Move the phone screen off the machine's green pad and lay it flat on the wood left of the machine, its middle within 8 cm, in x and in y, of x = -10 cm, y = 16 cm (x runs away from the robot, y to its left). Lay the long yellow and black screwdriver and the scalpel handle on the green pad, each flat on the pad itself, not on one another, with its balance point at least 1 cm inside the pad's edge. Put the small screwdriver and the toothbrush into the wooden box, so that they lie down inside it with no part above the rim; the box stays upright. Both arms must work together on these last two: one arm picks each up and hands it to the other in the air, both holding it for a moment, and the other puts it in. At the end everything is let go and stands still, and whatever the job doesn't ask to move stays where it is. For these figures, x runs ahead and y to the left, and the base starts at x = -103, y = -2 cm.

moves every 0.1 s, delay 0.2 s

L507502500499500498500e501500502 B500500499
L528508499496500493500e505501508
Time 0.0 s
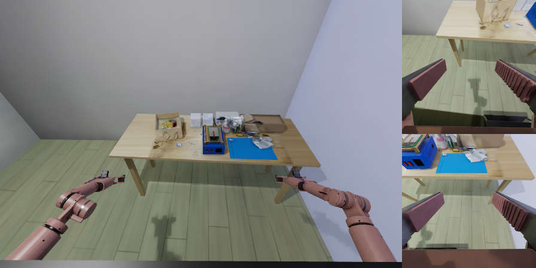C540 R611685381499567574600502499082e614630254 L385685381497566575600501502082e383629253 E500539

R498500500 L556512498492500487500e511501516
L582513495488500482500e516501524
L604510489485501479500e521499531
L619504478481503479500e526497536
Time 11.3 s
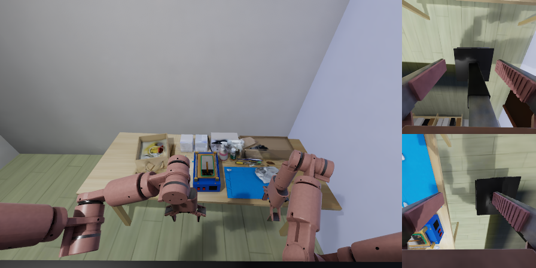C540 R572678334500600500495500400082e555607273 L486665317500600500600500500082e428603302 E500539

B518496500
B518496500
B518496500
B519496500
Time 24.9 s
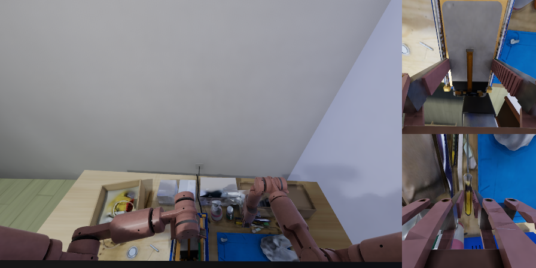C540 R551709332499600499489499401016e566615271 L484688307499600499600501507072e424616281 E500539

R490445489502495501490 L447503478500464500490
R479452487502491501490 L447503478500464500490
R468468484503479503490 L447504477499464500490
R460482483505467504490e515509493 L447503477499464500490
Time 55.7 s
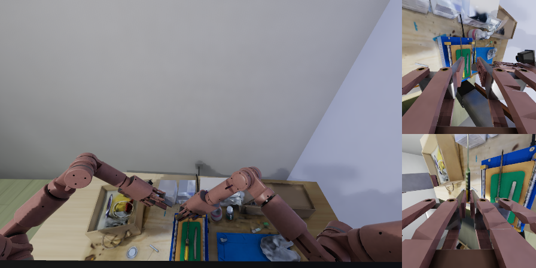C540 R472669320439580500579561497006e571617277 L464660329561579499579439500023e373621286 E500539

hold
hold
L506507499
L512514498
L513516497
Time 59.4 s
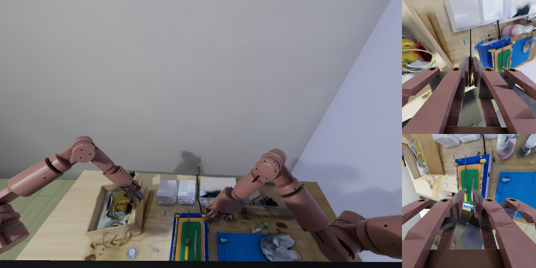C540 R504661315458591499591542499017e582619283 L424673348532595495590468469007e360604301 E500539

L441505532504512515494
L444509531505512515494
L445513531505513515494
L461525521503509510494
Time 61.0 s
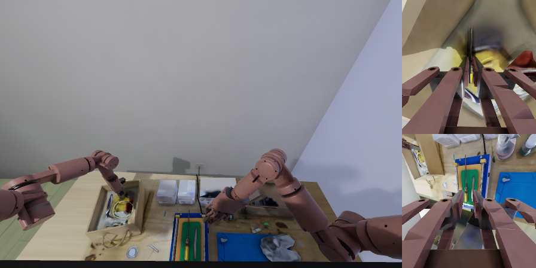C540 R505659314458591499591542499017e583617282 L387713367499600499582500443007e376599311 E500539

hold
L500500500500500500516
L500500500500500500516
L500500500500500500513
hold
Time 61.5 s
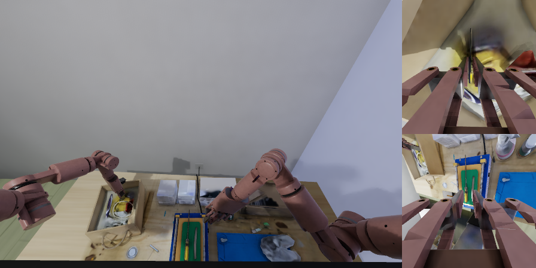C540 R504661315458591499591542499017e582619283 L386715368499600499583500444019e375601312 E500539

hold
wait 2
L500489500
L500477500
L498461501
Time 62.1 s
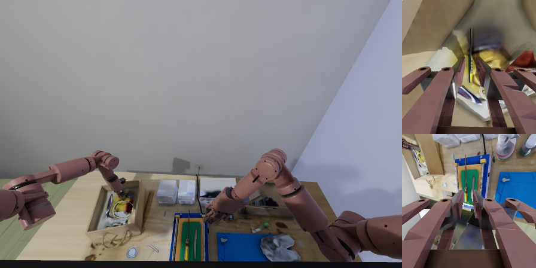C540 R504661315458591499591542499017e582619283 L387713368500600499582500443021e372600312 E500539

L498450500
L498446501
L499446501
L499457502
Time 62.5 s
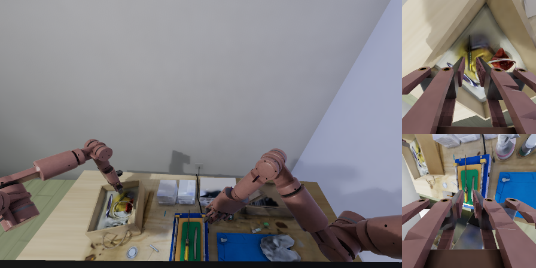C540 R504661315458591499591542499017e582619283 L386694368499600499582500443021e363597310 E500539

L499469502
L500485501
L500496501
hold
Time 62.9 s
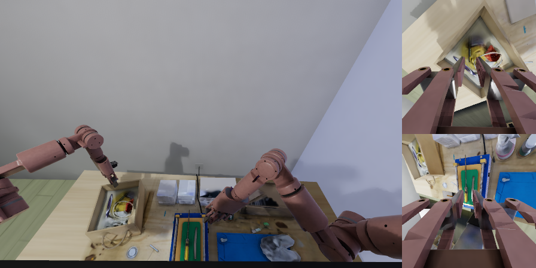C540 R504661315458591499591542499017e582619283 L386680368500600500582500443021e358593311 E500539

hold
hold
hold
hold
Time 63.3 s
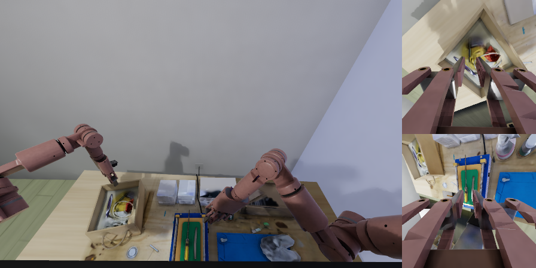C540 R504661315458591499591542499017e582619283 L386680368500600500582500443021e358593311 E500539

hold
hold
hold
hold
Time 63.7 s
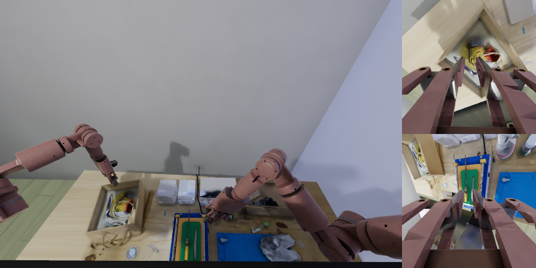C540 R504661315458591499591542499017e582619283 L386680368500600500582500443021e358593311 E500539

hold
hold
hold
hold
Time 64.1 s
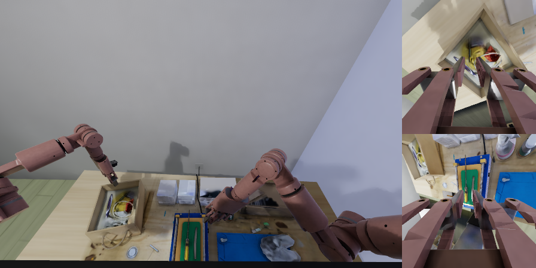C540 R504661315458591499591542499017e582619283 L386680368500600500582500443021e358593311 E500539

done
